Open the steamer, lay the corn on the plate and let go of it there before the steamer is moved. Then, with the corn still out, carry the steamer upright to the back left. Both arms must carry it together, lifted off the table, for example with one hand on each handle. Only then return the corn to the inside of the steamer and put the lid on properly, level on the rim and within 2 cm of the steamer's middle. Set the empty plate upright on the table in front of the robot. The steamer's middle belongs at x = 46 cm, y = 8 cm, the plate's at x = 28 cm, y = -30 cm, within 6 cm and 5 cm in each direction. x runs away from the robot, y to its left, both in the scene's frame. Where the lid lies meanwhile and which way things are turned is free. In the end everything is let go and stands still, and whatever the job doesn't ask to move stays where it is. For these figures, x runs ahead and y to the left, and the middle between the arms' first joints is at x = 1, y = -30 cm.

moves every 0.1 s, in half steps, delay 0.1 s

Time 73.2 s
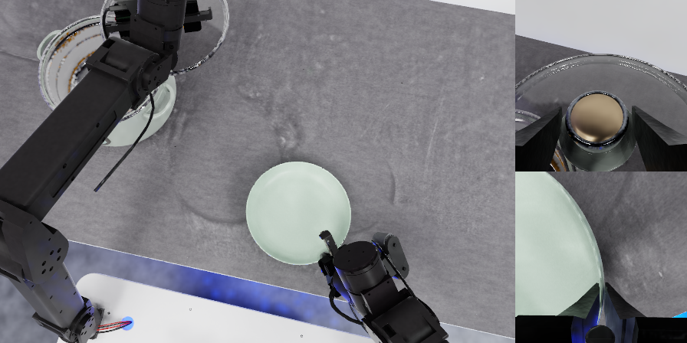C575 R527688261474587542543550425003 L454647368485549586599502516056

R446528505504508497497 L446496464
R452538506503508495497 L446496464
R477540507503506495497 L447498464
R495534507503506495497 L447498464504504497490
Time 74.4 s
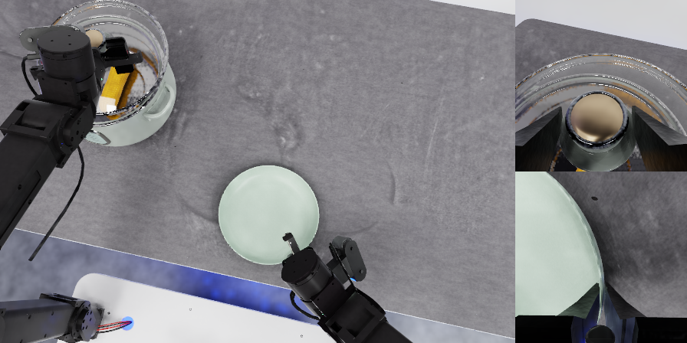C575 R514696261475586544541550424003 L427650351485549586599502516056

R506504499 L497494495504504497490
R505504497 L499494496503504495490
R504504497 L497496496504504497490
R504502499 L495496497504504497490
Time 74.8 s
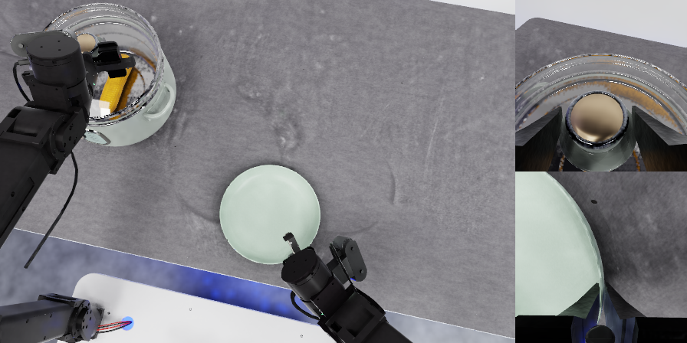C575 R514696262476586544541550424003 L424650349485549586599502517056

R504502497 L502494500504506497490
R504502497 L507492503504506497490
R504502497 L511492504503506495490
R504502497 L509494504503504495490
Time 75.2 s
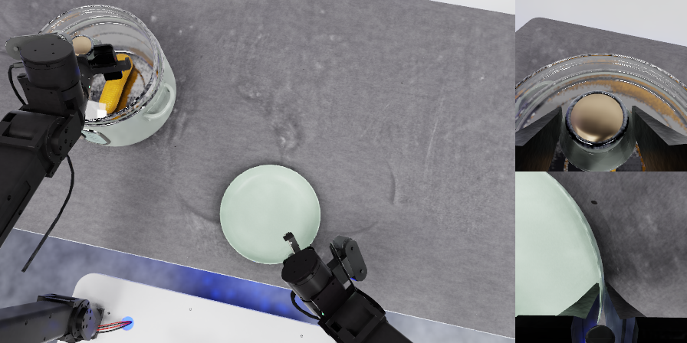C575 R515696262476586544541550424003 L423650348485549586599502516056

L509494502
L509494502
L507494503
L505496503
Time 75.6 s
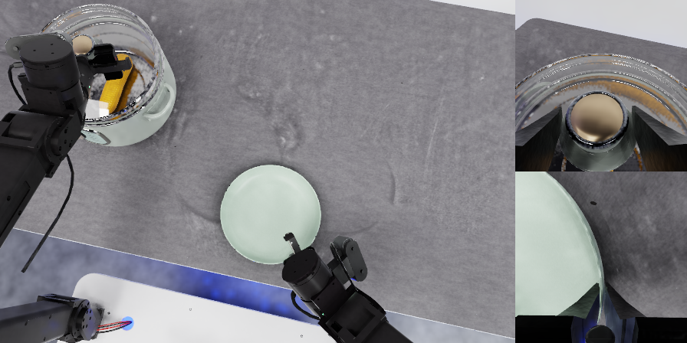C575 R515696262476587544541550424003 L424650348486549586599501515056

hold
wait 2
L504508497496500503490
L505518493493500506490
L503526493493500506490
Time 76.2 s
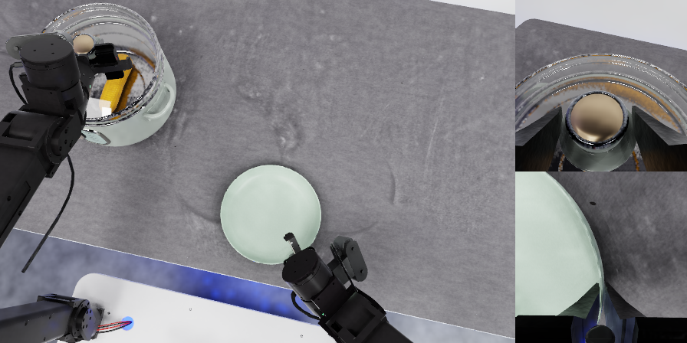C575 R515696261476587544541550424003 L424650348487548587599500514056

L497532495493500504490
L495526497495498503490
L496518499
L496516501
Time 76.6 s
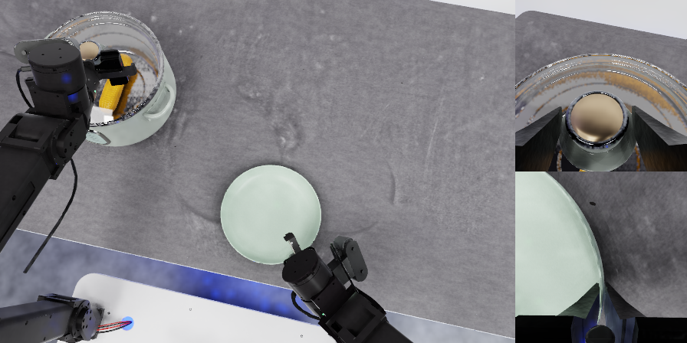C575 R515696261476587544541550424003 L425653347487551585599502514056

L496518501
L496520503500500502490
L497520505503500504490
L495518505
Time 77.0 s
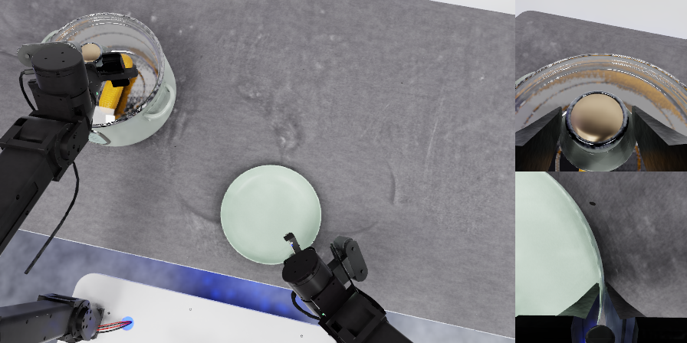C575 R515696261476587544541550424003 L425655348487549586599501514056

L496518501
L495518497
L495518497
L495518497
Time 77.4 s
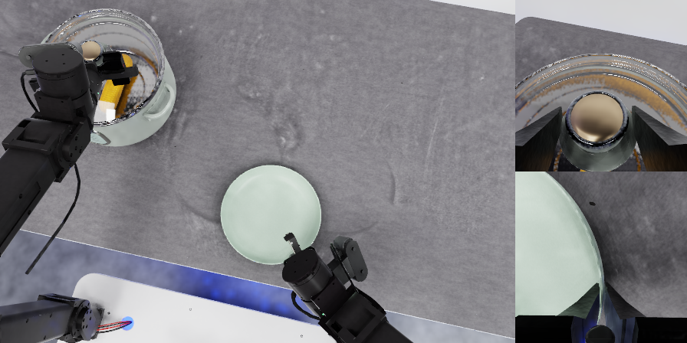C575 R515696261476587544541550424003 L425655349487547587599501514056

L495518497
L497516495
L503514495
L503510495
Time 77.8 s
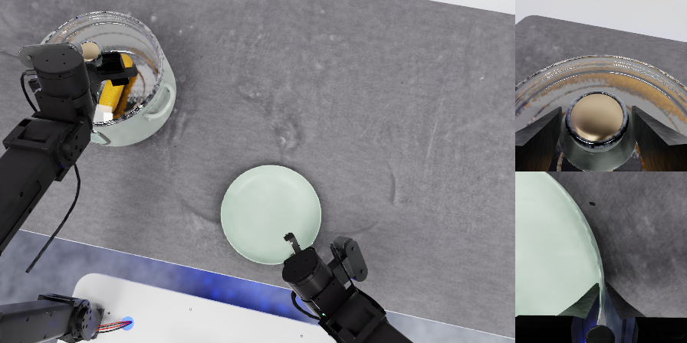C575 R515696261476587544541550424003 L424656349486548587599502515056

L503508495
L503508495
L503508495
L501508496
L499508496
R498500500500500500523 L499508496498500500517
R498500500500500500523 L501508496498500500517
R496498503502500502516 L502506498498500500514
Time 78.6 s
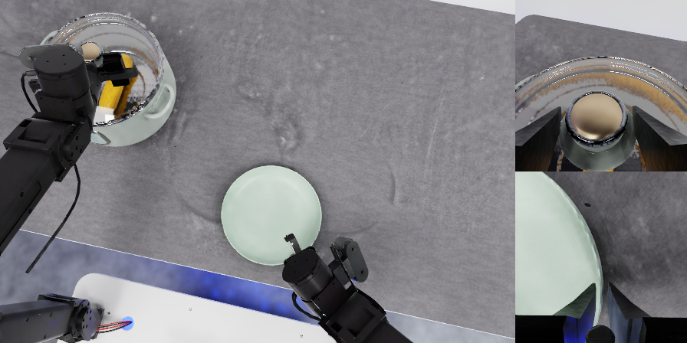C575 R516697261477588543542548423016 L424657348486548587599503514064

R493494506
R493494508
R495494505
R497496505
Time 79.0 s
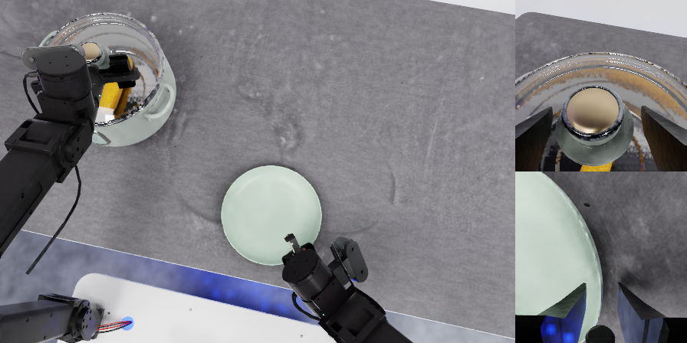C575 R515697261477587543542549423025 L425657348487549586599503514071

R506468491 L502474479
R512440477 L505452456
R516426470 L508436439
R522430467 L507440437
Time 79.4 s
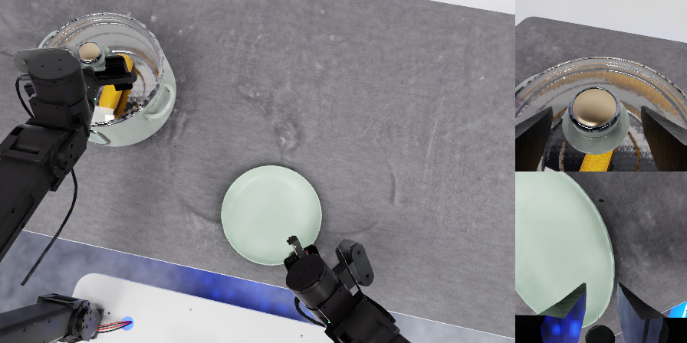C575 R516689259475586545541552425025 L425651343487548587599502514071

R522430469 L507442437
R521428471 L507442437
R516458480 L504468458
R512488489 L498492482
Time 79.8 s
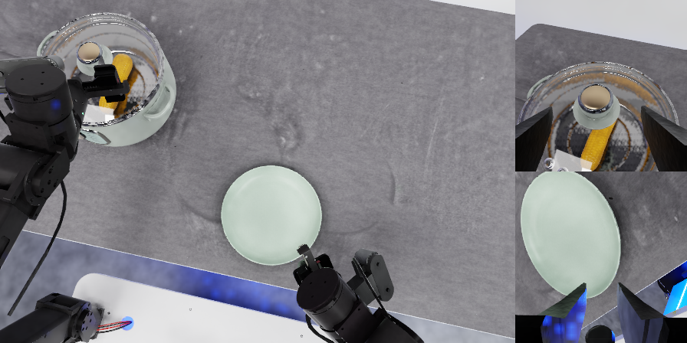C575 R518674255475586545541552425025 L427639333487547587599502513071

R507506492 L497506495
R504502497 L499504496
R504502497
R504502497
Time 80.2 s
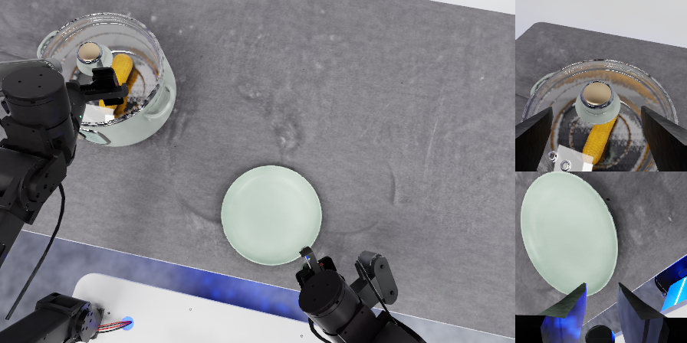C575 R519674254476586544541550424025 L427638331487548587599502514071

hold
hold
hold
hold
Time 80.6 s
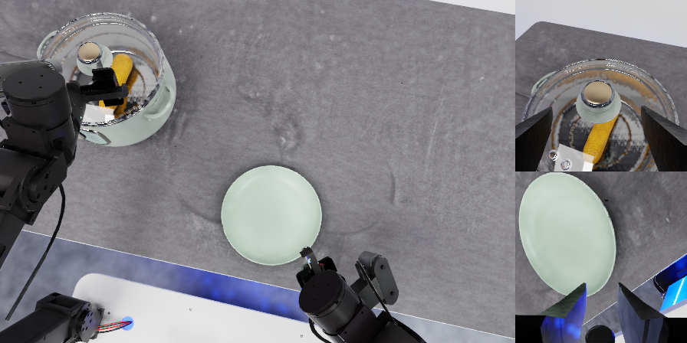C575 R519674254476587544541550424025 L427639331486548586599502514071

hold
hold
hold
hold
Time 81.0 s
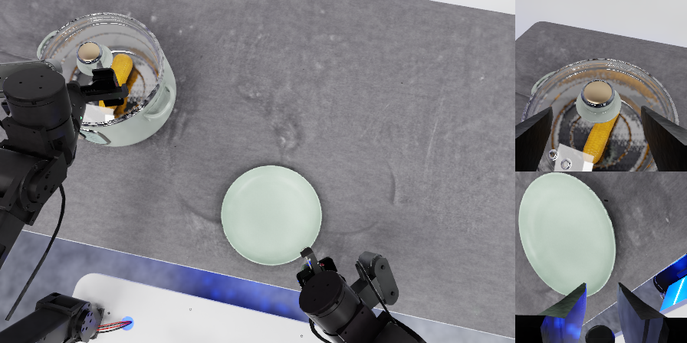C575 R519674254477587544541550424025 L427639331486548586599502514071

hold
hold
hold
hold
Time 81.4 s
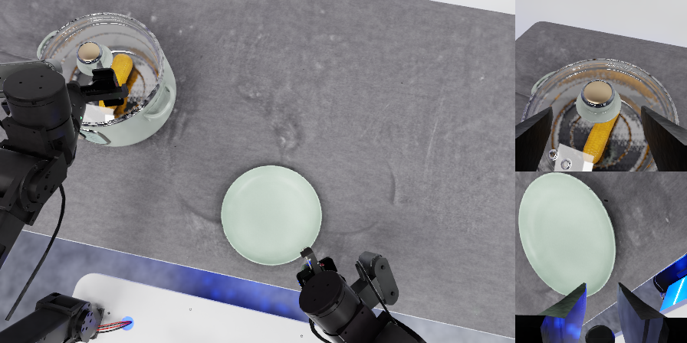C575 R519674254477587544541550424025 L427639331486548586599503514071

hold
hold
hold
hold
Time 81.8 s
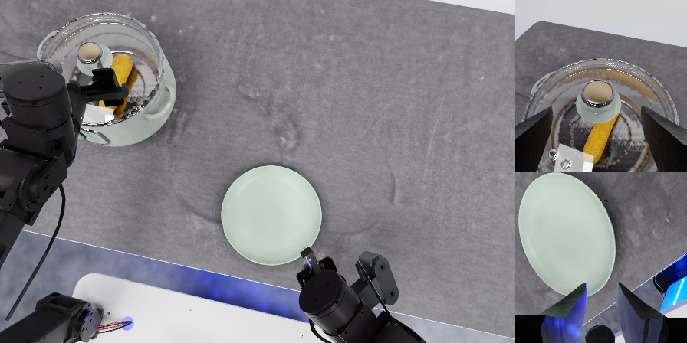C575 R519674254477587544541550424025 L427639331486548586599503514071

done
